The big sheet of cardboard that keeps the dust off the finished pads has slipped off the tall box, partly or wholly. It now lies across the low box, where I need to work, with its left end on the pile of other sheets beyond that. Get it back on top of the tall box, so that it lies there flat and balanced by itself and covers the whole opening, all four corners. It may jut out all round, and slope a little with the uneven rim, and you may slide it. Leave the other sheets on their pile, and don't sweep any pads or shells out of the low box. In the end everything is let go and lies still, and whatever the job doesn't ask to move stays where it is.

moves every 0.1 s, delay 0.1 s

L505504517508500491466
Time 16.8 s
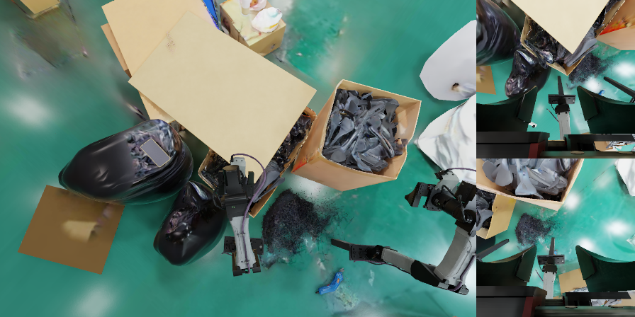C577 R684738265505588548600500490087 L496741278501589545600500498087

L509509535515500482466
L504528539516497474479
L499539539517494470500
L495546535516492467500
L494545537517491467500
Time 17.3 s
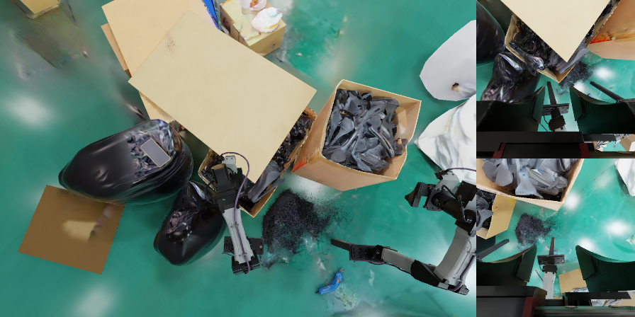C577 R684738265505588548600500490087 L492764286522583551595469509054

L495542539518491466500
L494542541518492466500
L494542541516492465500
L493541540515492465500
L494533539516491465500
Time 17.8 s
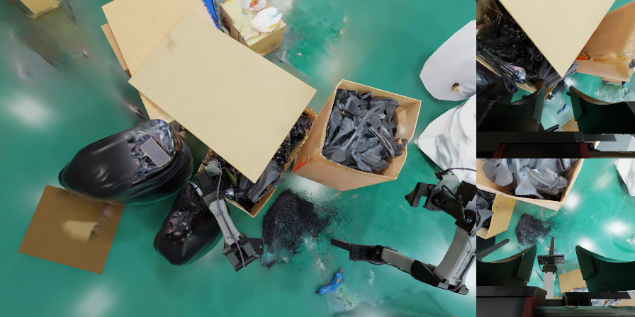C577 R684738265505588548600500490087 L487787294541566563575436519054

L493527538516491465500
L494522535515491465500
L494519533515491466500
L496513527514492468500
L497508524513493470500
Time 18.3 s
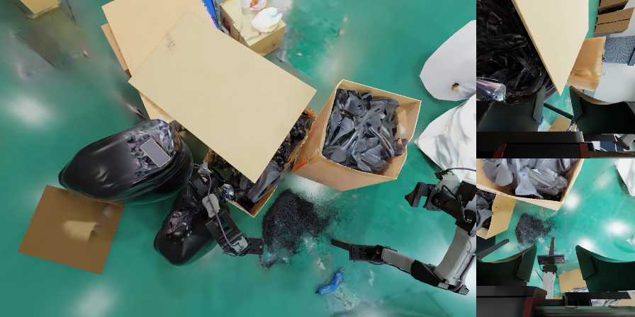C577 R684738265505588548600500490087 L484806304550541576538410522054

L498505519511495473500
L500506515509496475500
L502505509507497479500
L503505505505498482500
L503502502504500487500
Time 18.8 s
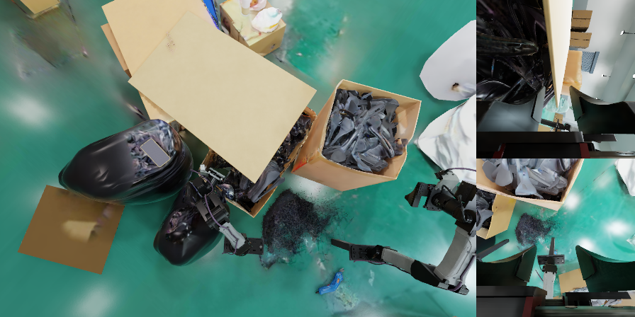C577 R684738265505588548600500490087 L483815310551522583508402521054

L504501501504501490500
L503498500504502494500
L503495500504503497500
L502493500504503499500
L502494500503503499500
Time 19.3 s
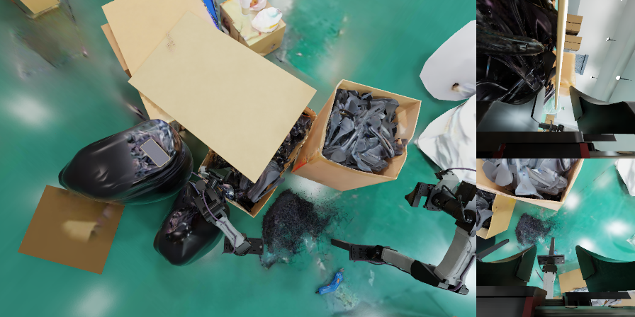C577 R684738265505588548600500490087 L483817310551517584500402520054

L502496500503503499500
L502496500502503499500
L501497500502502500500
hold
hold
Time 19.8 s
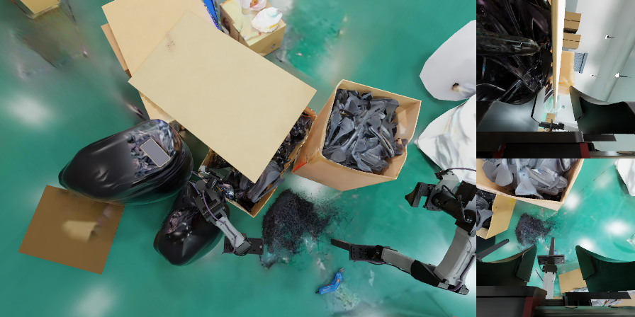C577 R684738265505588548600500490087 L484815310553515584500402517054

hold
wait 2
L507500505
L513499510500500499500
L520499516
L526499522501499499500
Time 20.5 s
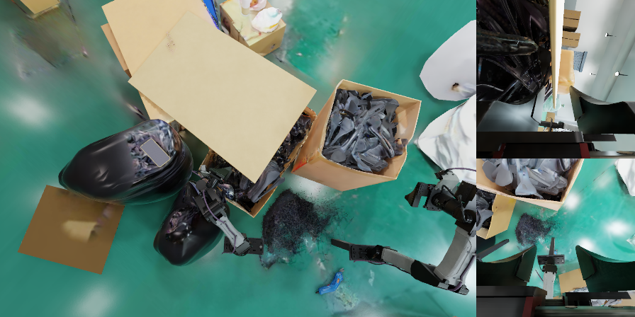C577 R684738265505588548600500490087 L487815311555514583499401517054

L526499525502497499500
L524499527502495499500
L518499524502494500500
L513498521502494500500
L504497515501494501500
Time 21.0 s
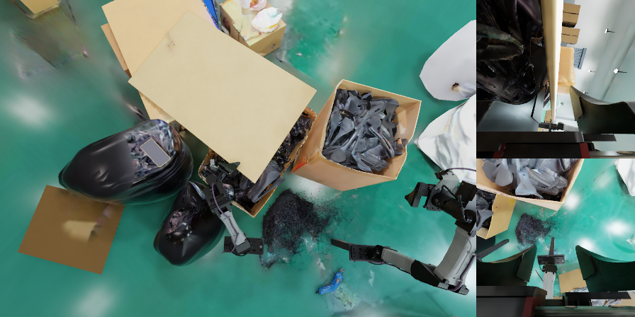C577 R684738265505588548600500490087 L498816319557511581498401515054

L499498511501494501500
L497499508500495501500
L497498507501496501500
L498499506501496501500
L498499506501496501500
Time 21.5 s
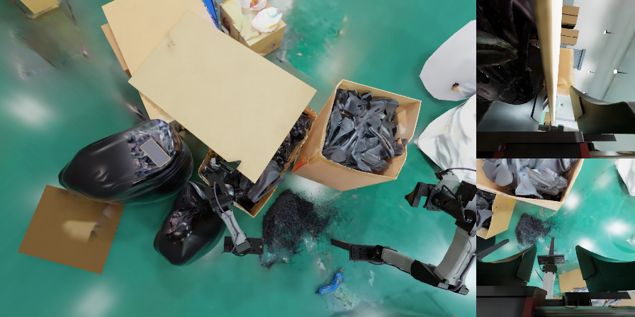C577 R684738265505588548600500490087 L498816320556511582497401515054

L499499505500497501500
L500500503
hold
hold
hold
